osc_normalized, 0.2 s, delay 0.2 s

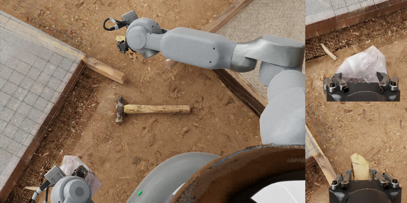R 550 -398 152, 43 -17 -89, -36 -93 0, 41. L 411 80 92, 34 -3 -94, -12 -99 -1, 81. Camera 118 15 1247, 20 -26 -95, -79 -61 0

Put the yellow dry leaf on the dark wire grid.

[0.068, 0.324, 0.003, -0.005, 0.001, 0.154, 0.31, 0.032, 0.108, 0.117, -0.002, -0.002, 0.119, -0.53]
